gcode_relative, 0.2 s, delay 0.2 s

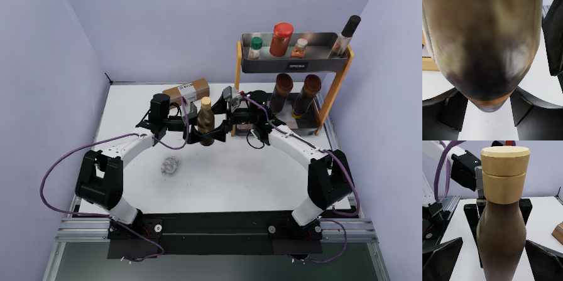R 315 32 268, 1 100 -4, 100 -1 -3, 94. L 325 35 203, 6 -98 -16, -100 -7 2, 59. Camera -161 19 949, 51 0 -86, 0 -100 0

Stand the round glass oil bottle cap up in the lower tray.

T1 G91 G1 X0.4 Y-0.1 Z-0.2 A-0.1 B0.1 C0.1 S95.2
T2 G91 G1 X0.0 Y0.0 Z0.0 A0.0 B0.0 C0.0 S18.0
